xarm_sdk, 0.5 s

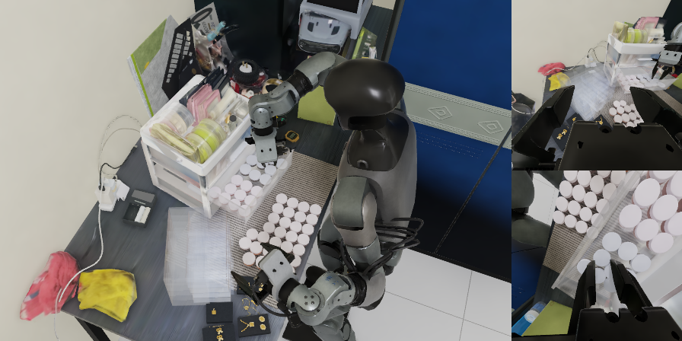R 249 -45 118, -23 17 -96, 88 46 -13, 21. L 157 277 231, 90 -36 -24, -36 -93 5, 82. Camera -49 713 1239, 23 -53 -82, -91 -40 0
right.set_servo_cartesian([248.7, -45.1, 117.8, -172.2, -14.5, 115.4])
right.set_gripper_position(215)
left.set_servo_cartesian([157.1, 276.9, 230.9, 168.5, -75.9, -10.1])
left.set_gripper_position(850)

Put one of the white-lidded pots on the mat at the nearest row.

right.set_servo_cartesian([247.3, -44.5, 118.0, -176.3, -10.0, 109.7])
right.set_gripper_position(411)
left.set_servo_cartesian([157.1, 276.9, 230.9, 168.6, -75.9, -10.2])
